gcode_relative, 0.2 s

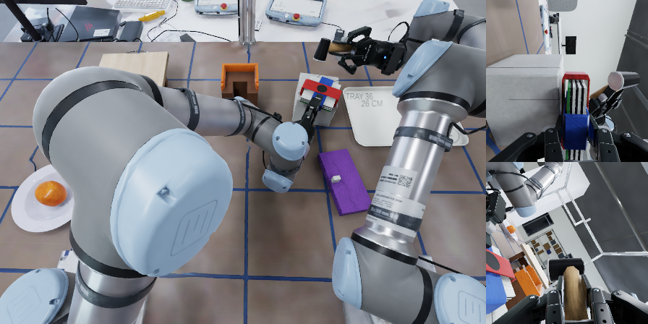R 673 -260 233, -14 96 24, 45 -15 88, 25. L 552 -214 132, 89 -46 0, 0 0 100, 32. Camera 4 -2 725, 49 2 -87, 2 -100 -1

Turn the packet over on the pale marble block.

T1 G91 G1 X-2.2 Y1.1 Z-1.1 A0.0 B0.0 C0.0 S0.0
T2 G91 G1 X0.0 Y0.0 Z0.0 A0.0 B0.0 C0.0 S46.2
